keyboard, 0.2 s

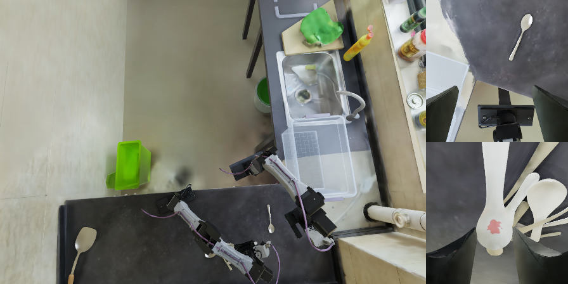R 130 1289 -342, -3 99 15, 33 15 -93, 42. L 372 1052 -145, 19 88 -43, -90 -1 -43, 87. Camera 1348, 0 99 17, 100 0 0

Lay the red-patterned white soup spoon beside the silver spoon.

R> d13 f1 w11 k1 q8 l1 x42
